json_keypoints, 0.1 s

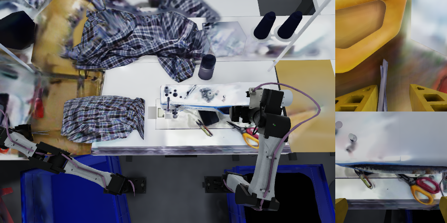R 276 -288 315, 48 2 -88, 1 -100 -1, 94. L 271 765 40, 42 21 -89, 90 7 44, 31. Camera -3 15 1140, 32 2 -95, -1 -100 -2
{"right": {"points": [219.1, -290.0, 420.2, 275.7, -230.8, 315.5, 277.2, -345.2, 314.2]}, "left": {"points": [221.0, 740.6, 146.5, 294.1, 767.3, 51.5, 248.0, 763.5, 29.0]}}

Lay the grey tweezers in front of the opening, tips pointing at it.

{"right": {"points": [219.0, -289.9, 420.3, 275.7, -230.7, 315.6, 277.2, -345.1, 314.2]}, "left": {"points": [221.0, 738.1, 135.9, 285.6, 763.1, 36.1, 250.9, 760.0, 20.2]}}
